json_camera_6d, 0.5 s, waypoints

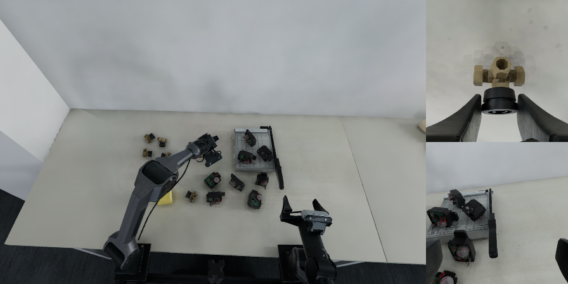R 304 207 803, 4 -65 76, 99 13 7, 99. L -61 29 1076, -18 11 98, -85 49 -21, 30. Camera 937, 0 -54 -84
{"right": {"position": [0.304, 0.207, 0.803], "rotation": [0.143, -0.746, -0.650, 0.989, 0.132, 0.066], "gripper": 0.099}, "left": {"position": [-0.061, 0.029, 1.076], "rotation": [0.504, 0.864, -0.004, -0.846, 0.492, -0.205], "gripper": 0.030}}

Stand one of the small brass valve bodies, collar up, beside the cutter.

{"right": {"position": [0.304, 0.207, 0.802], "rotation": [0.143, -0.746, -0.650, 0.989, 0.132, 0.066], "gripper": 0.099}, "left": {"position": [-0.033, -0.009, 1.086], "rotation": [0.273, 0.944, 0.187, -0.934, 0.306, -0.183], "gripper": 0.016}}
